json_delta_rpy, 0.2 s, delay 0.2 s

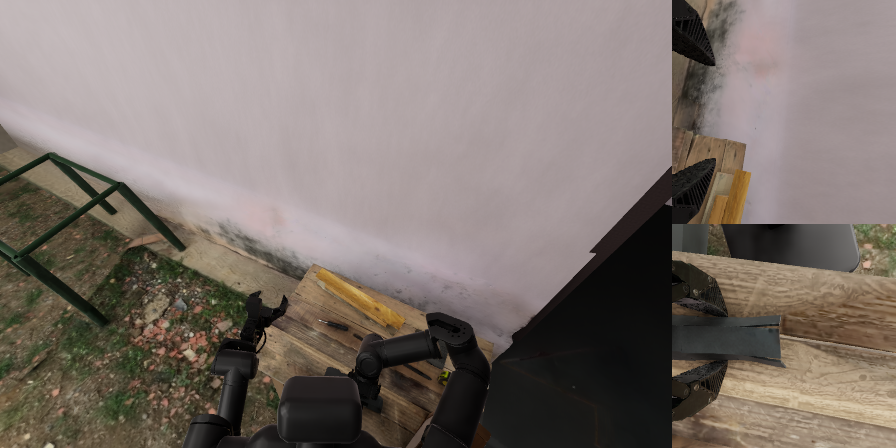R 262 -127 13, 12 -4 -99, 95 -27 13, 50. L 594 237 154, 95 -11 -28, -12 -99 -1, 95. Camera -63 -33 1232, 70 2 -71, 5 -100 2

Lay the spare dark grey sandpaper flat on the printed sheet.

{"right": {"position": {"x": -0.2, "y": 0.8, "z": 3.1}, "rotation": {"roll": 0.0, "pitch": 0.0, "yaw": 0.3}, "grip": 0.50}}
